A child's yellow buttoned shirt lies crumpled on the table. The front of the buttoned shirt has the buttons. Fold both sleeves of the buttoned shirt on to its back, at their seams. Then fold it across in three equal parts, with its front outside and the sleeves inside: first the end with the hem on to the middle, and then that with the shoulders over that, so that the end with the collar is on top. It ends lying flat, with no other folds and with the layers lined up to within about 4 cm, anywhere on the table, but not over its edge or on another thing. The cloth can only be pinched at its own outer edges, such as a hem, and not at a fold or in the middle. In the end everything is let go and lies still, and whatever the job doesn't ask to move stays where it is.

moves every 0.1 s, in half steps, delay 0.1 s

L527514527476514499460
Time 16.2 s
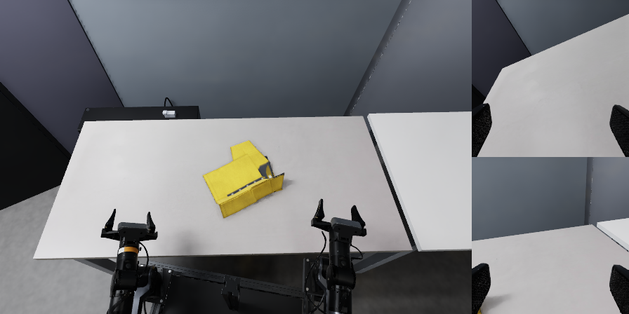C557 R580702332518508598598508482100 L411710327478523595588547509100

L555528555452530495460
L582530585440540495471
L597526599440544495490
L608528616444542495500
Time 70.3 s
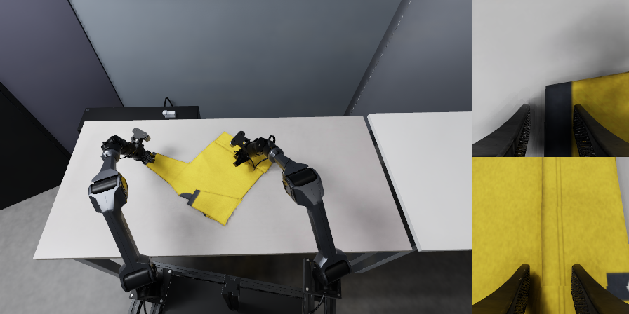C557 R499752413452579538562500579034 L399752412528588539585497447035

R501538488494498498500 L500536496
R500500500500500500500 L500500500500500500500
R500500500 L500500500
R500506498 L500504498
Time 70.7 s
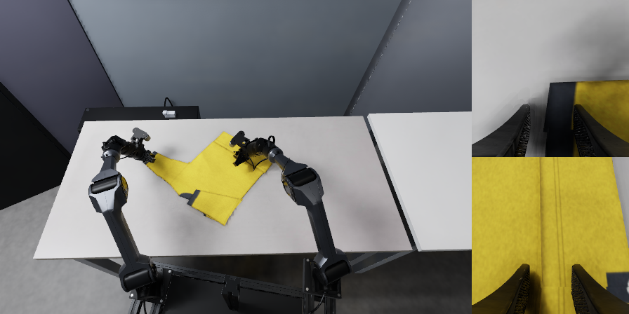C557 R499752414452579539562499579034 L399752413528587541585497447035

R500506496 L500504498
R500506494 L500504498
R500506494 L500510498
R500506494 L500516498
R500506494 L500522496
R500506494 L500522496
R500504496 L500528496
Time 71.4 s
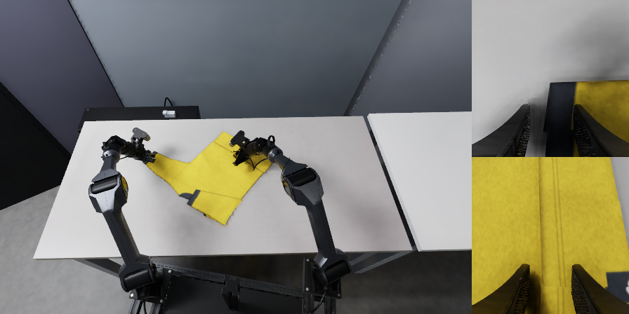C557 R499752414452579539562499578034 L399752413528587541585497448035

R500504496 L500534494
R500504496 L500538494
R500500500 L500500500500500500500
L500500500
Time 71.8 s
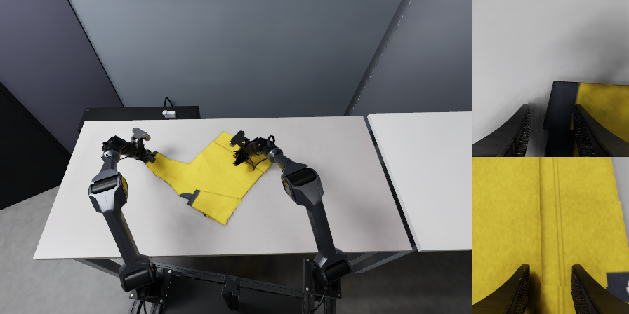C557 R499752414452579539562499579034 L399752413528586542585498448035

L500504498
L500504498
R500500500502500500466 L500504498500502500466
R502500500502500500466 L500506498500502500466
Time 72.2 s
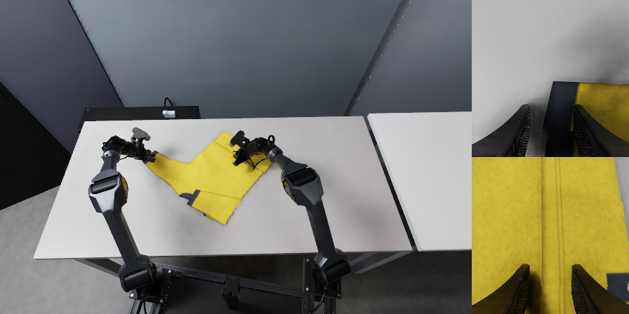C557 R499752414452579538562499579027 L399752414528586542586498448027

R502502500500500500481 L500506498498502500481
R502500502502500500489 L502508498498500500487
R502500502500502500489 L502506498498500500487
R500500502500502500489 L500504498500502500488
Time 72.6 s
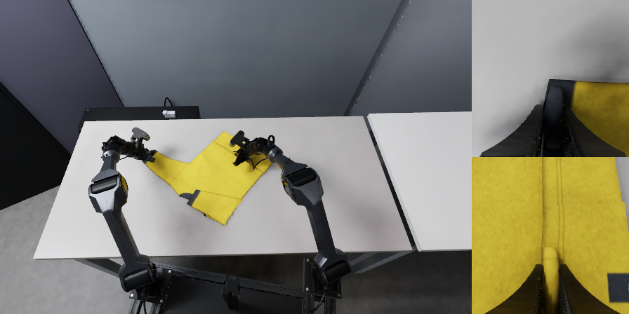C557 R499752413452579538561499579012 L399752414528586543586498448013

R500500502 L502504498
L502504498
L500504498
hold
hold
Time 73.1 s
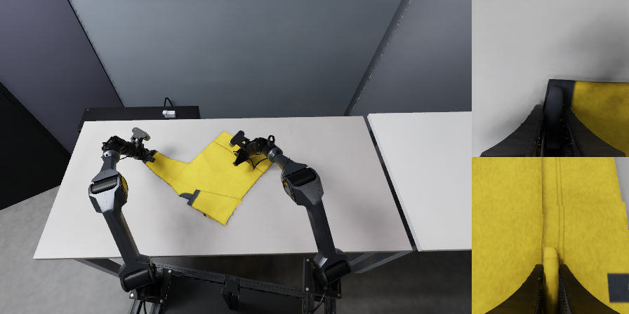C557 R499752413452579538562499579012 L399752414528586543585498448013

hold
hold
hold
L502478498503498514490
L504454498508496528490
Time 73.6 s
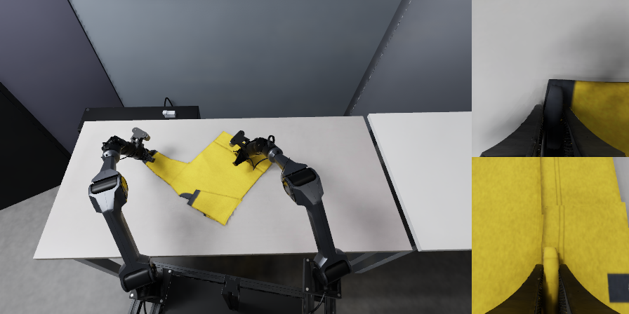C557 R499752414452579538562500578012 L399752413528586542585499448013

L510432497514496541490
L514410501520496545490
L518394501526498545490
L522390497530500544490
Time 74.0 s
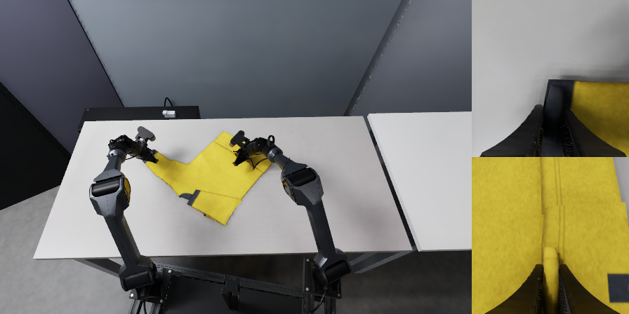C557 R499752414452579538562499578012 L401745411510588546584517448013

L531384490534502542490
L541380484536502540490
L557376475536504536490
L570374470536506532490
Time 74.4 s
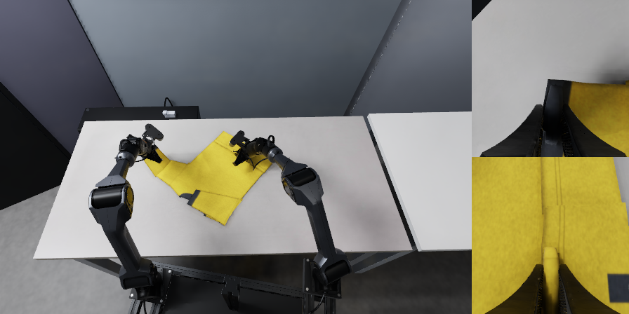C557 R499752414452579538562499578012 L407731407491582557576542451013

L582382460533508526490
L591392455531508522490
L586414457525506517490
L578432458521504515490
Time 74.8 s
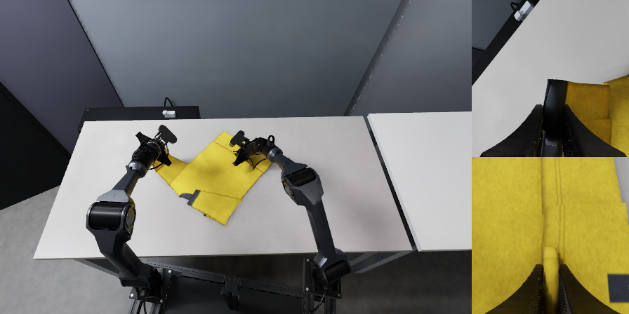C557 R499752414452579538562499578012 L420716400482571568566560454013

L570444458517502513490
L570456456515500513490
L572464456515500511490
L573468454515500511490
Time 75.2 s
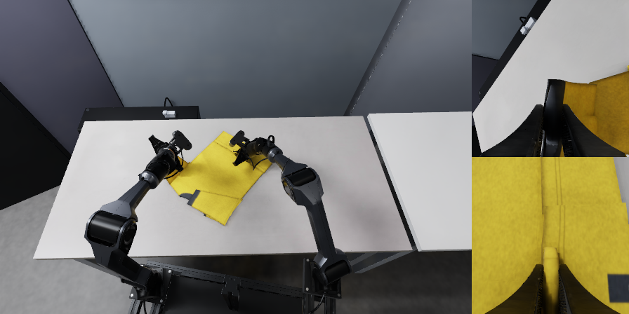C557 R499752414452579538562499578012 L432711392478565572559568457013

L571478454515500511490
L570484456518500509490
L568490456518500509490
L568498458518500507490
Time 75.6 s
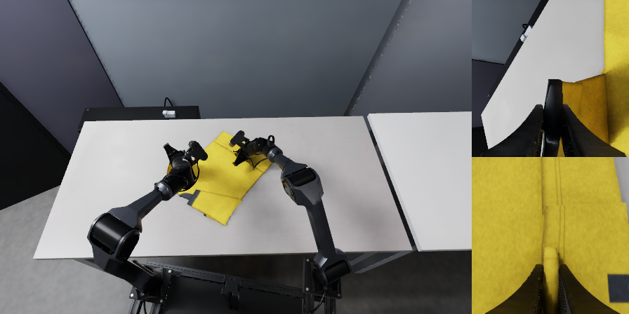C557 R499752414452579538562499578012 L445711384474560576553574459013

L566508460516500507490
L566518462514500507490
L562530463512500505490
L560536465512502503490
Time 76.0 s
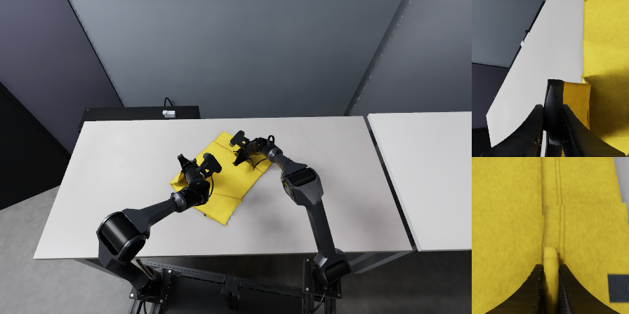C557 R499752414452579538562499578012 L456715377472554579549579463013

L558540467510502501490
L552546471508502498490
L547552475508500496490
L543552478506500496490
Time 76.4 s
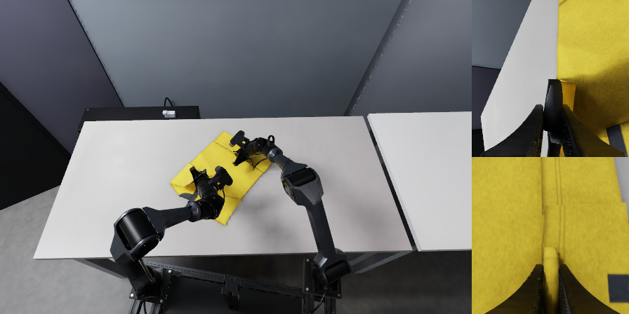C557 R499752414452579538562499578012 L465725370472553580547580464013

L533534486506500496490
L525526491506500496490
L518524495506500496490
L516524497506500496490
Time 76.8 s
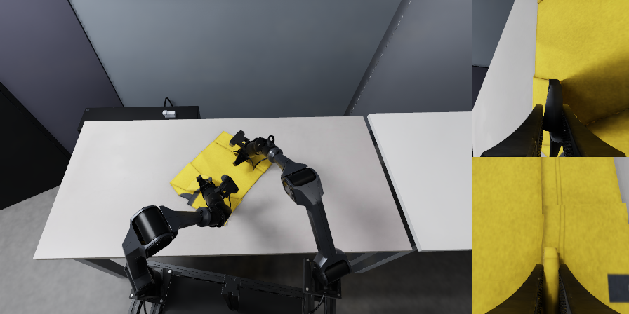C557 R499752414452579538562499578012 L469734367471553580548580464013

L516518497504500496490
L514512499504500496490
L514508499504502496490
L514506501504502496490
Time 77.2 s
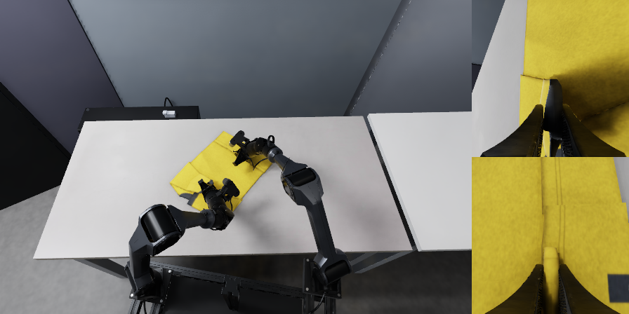C557 R499752414452579538562499578012 L470738366471553579549580464013

L514506501504502496490
L516508499504502496490
L516506499504502494490
L514500501504502496490
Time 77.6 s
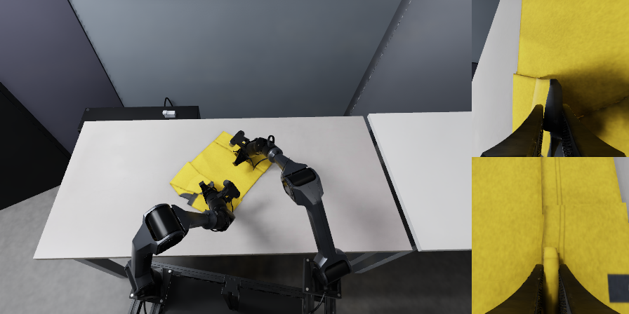C557 R499752414452579538562499578012 L470741366470554579549579465013

L514494503504502496490
L512492503504504496524
L512490503506504496524
L512490503506504496518
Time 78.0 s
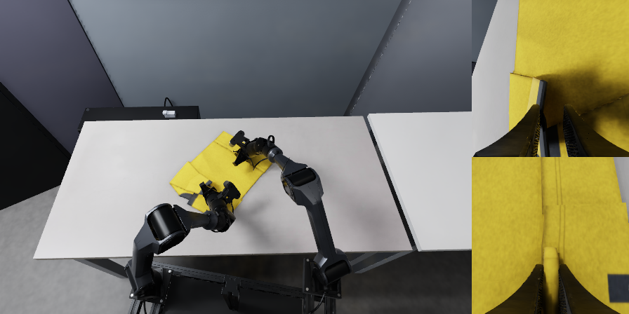C557 R499752414452579538562499578012 L470742366470554579550579465026

L512490503504504496500
L508492502
L506494502
L504494500
